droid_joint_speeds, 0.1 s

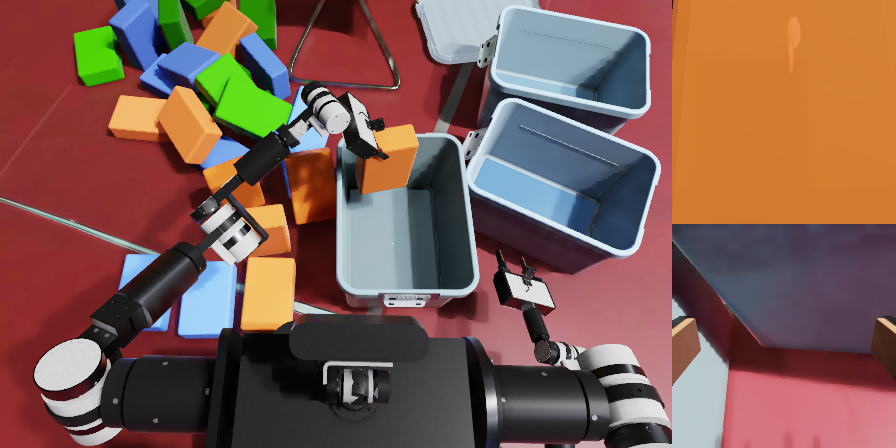R joints 68 -79 -76 -116 33 28 2, 404 -456 196, 93 3 -36, -10 -93 -35, 74. L joints -152 -114 134 -54 -44 79 21, 639 -74 397, 14 -56 -82, -97 -24 0, 66. Camera -44 30 1406, 41 1 -91, 3 -100 0

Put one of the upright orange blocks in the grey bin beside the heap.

[0.00, 0.00, 0.00, 0.00, 0.00, 0.00, 0.00, 0.00, 0.36, 0.04, 0.12, 0.07, 0.15, -0.31, 0.15, 0.50]
